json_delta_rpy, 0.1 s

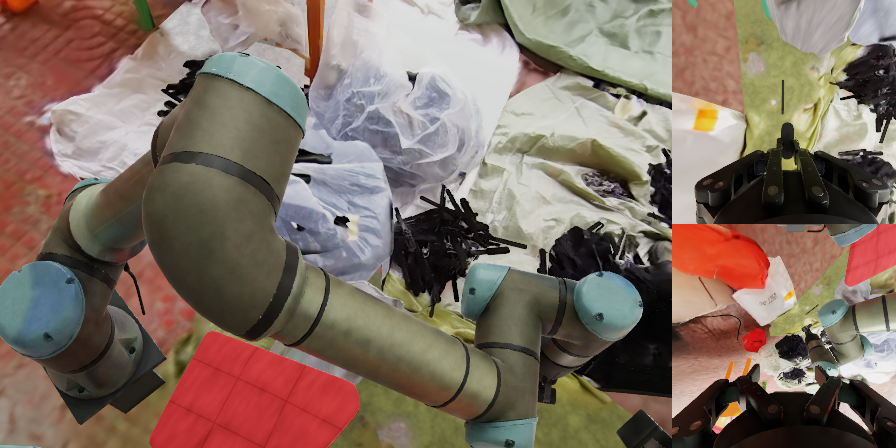R 369 -342 593, 47 0 -88, 1 100 0, 87. L 514 -204 172, 0 0 -100, 75 66 0, 19. Camera 119 -177 1101, 32 37 -87, 75 -66 0

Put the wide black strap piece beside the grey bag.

{"left": {"position": {"x": 0.3, "y": -0.5, "z": -4.0}, "grip": 0.00}}
